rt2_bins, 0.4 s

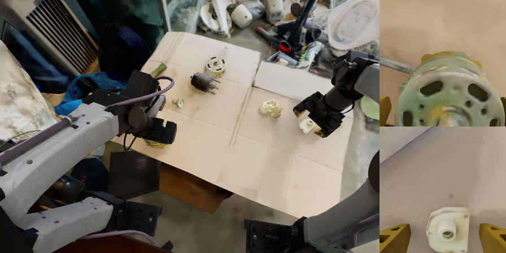R 346 -302 14, 0 -1 -100, -72 -69 0, 62. L 250 175 49, 20 -1 -98, -11 -99 -1, 94. Camera 61 0 601, 36 11 -93, 14 -99 -6

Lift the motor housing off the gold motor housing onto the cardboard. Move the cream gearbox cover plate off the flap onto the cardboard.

0 128 128 126 128 128 127 148 127 127 128 127 128 128 62
